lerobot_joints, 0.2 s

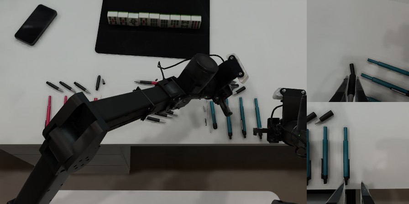R joints -9 62 35 -37 -4 -8, 243 -329 73, 43 0 -90, -1 -100 -1, 23. L joints -52 132 97 2 14 10, 357 -217 85, 30 -79 -54, -93 -36 1, 10. Camera 0 1 850, 37 0 -93, 0 -100 0
{"right_j1.pos": -8.6, "right_j2.pos": 61.6, "right_j3.pos": 34.9, "right_j4.pos": -37.4, "right_j5.pos": -4.2, "right_j6.pos": -7.5, "right_grip.pos": 26, "left_j1.pos": -52.0, "left_j2.pos": 132.5, "left_j3.pos": 96.5, "left_j4.pos": 2.2, "left_j5.pos": 13.6, "left_j6.pos": 10.4, "left_grip.pos": 11}

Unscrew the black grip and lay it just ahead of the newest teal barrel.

{"right_j1.pos": -13.0, "right_j2.pos": 61.3, "right_j3.pos": 42.3, "right_j4.pos": -53.0, "right_j5.pos": -4.2, "right_j6.pos": -13.0, "right_grip.pos": 27, "left_j1.pos": -54.7, "left_j2.pos": 139.5, "left_j3.pos": 104.6, "left_j4.pos": 3.8, "left_j5.pos": 6.1, "left_j6.pos": 6.0, "left_grip.pos": 0}
